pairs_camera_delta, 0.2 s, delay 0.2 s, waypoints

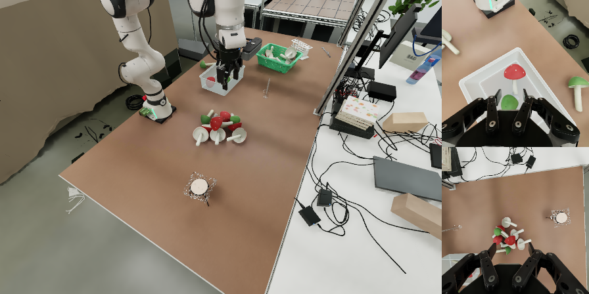R 40 -261 724, 6 59 80, -57 68 -46, 80. L -14 -623 1354, -32 65 69, -41 -75 52, 57. Camera 874, -2 -59 -80

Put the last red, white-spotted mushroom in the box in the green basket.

R: position x=+19 y=+31 z=+68 rotation rx=-2.0 ry=-17.1 rz=-12.4 grip=+1 | L: position x=-13 y=+46 z=+61 rotation rx=+1.1 ry=+3.9 rz=-1.9 grip=-1
